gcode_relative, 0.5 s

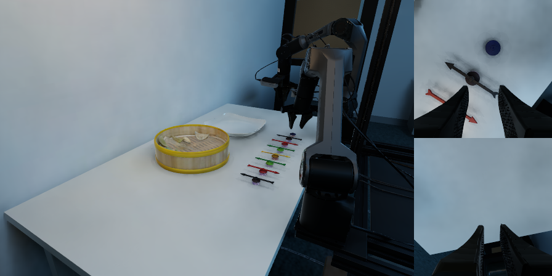R 270 -429 111, -1 -21 -98, 96 -27 4, 20. L 150 -187 72, 14 -20 -97, -85 -53 -1, 34. Camera -8 784 399, 46 -80 -38, -87 -50 0

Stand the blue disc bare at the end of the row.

T1 G91 G1 X0.0 Y0.0 Z0.0 A0.0 B0.0 C0.0 S20.8
T2 G91 G1 X-0.4 Y0.4 Z1.0
